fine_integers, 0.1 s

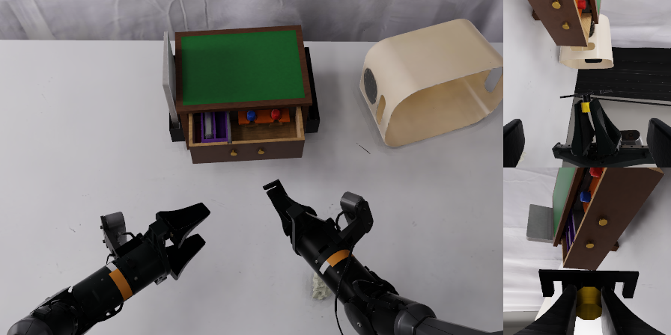R 332 -37 162, 80 54 -28, -11 -33 -94, 17. L 283 97 185, 65 -73 -20, 14 -14 98, 89. Camera -9 8 972, 45 1 -89, 2 -100 0
33161,-3734,16221,-17960,7260,-8138,1747,28314,9673,18511,16804,6518,5118,8936

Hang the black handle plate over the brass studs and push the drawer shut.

34114,-3255,15755,-18917,6631,-9255,0,30739,12369,17371,17506,6441,5730,9064
